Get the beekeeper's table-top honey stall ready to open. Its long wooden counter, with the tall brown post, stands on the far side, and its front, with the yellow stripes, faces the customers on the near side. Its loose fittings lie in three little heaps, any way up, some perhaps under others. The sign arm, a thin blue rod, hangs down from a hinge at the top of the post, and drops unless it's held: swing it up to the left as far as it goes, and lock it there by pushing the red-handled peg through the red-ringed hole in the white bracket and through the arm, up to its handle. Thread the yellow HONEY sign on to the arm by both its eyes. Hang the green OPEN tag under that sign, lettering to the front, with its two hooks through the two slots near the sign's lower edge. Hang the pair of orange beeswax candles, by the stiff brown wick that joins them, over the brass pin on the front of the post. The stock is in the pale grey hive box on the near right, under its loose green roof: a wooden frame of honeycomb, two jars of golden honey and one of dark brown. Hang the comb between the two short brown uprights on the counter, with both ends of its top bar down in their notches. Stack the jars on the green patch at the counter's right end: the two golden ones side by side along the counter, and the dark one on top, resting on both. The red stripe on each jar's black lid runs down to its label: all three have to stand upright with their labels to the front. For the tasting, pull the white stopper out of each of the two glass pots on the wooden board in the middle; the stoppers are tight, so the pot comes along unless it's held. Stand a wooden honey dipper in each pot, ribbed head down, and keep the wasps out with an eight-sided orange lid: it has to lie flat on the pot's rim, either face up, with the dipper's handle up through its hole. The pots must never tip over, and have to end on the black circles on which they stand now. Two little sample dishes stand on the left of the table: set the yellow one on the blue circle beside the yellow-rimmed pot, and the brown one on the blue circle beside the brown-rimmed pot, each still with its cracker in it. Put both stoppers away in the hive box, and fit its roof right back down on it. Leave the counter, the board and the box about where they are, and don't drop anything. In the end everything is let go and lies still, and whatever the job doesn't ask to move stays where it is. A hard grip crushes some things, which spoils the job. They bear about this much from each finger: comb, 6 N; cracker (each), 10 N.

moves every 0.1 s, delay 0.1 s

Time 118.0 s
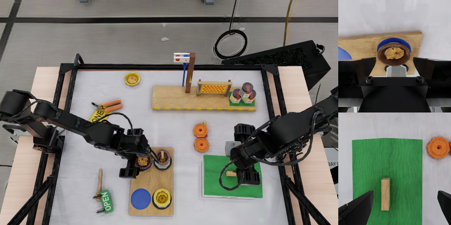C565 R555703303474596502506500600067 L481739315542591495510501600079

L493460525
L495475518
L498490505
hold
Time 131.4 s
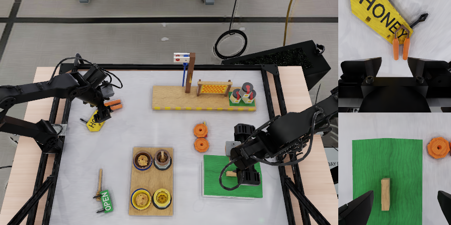C565 R555703303474596502506500600067 L443738370534593516463498593055

L493501503
hold
hold
hold
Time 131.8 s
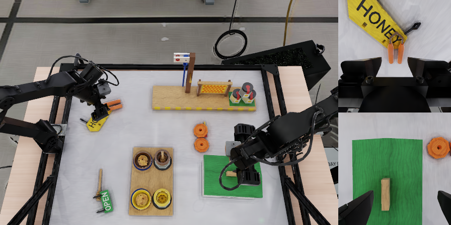C565 R555703303474596502506500600067 L441739371533593516462498592055

hold
L502505501
L504509502
L504512502
L504512502
L505512502
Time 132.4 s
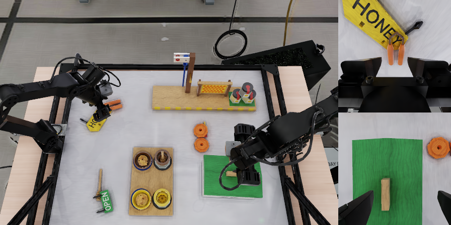C565 R555703303474596502506500600067 L443742371533593516462498593055

L505511502
L502508502
L501507501
L502508501
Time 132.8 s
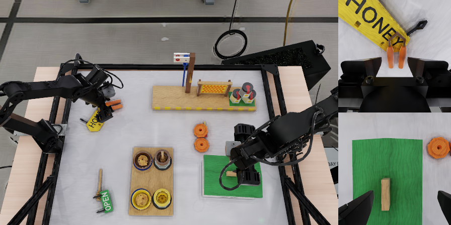C565 R555703303474596502506500600067 L444746372533593516462498593055

L503508502
L502504501
hold
L499501500500499500478
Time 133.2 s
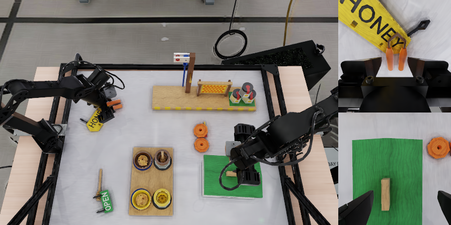C565 R555703303474596502506500600067 L445747372533593516462498593050

L499501500500499500478
L499501499500499500486
L500500500500500500493
L500501500500500500493
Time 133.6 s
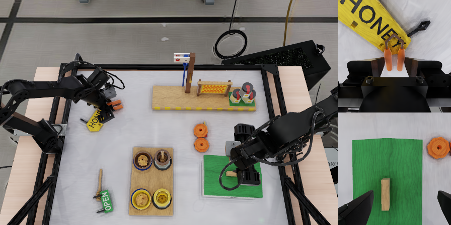C565 R555703303474596502506500600067 L445747372533593516462498592040

L500500501500500500493
L499494500
L500488499
L500482499
L500479500
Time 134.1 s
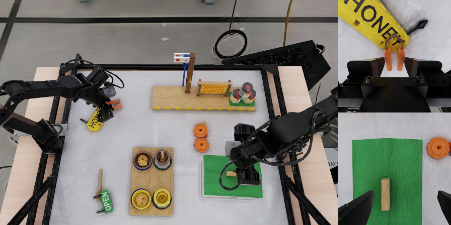C565 R555703303474596502506500600067 L445744372533593516462498592040

L500486500
L500495500
hold
hold
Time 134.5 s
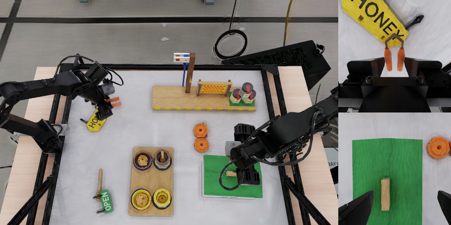C565 R555703303474596502506500600067 L445740372533593516462498592040

L501499502
L504497504503503501490
L509495507506508503490
L513493510508511506490
L517491513510514507490
L521489514513517509490
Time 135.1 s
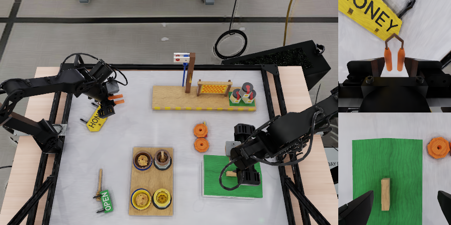C565 R555703303474596502506500600067 L450738376530593521475487596040

L525488516515520511490
L529486516516522512490
L533485516517524513490
L538485515519526515490
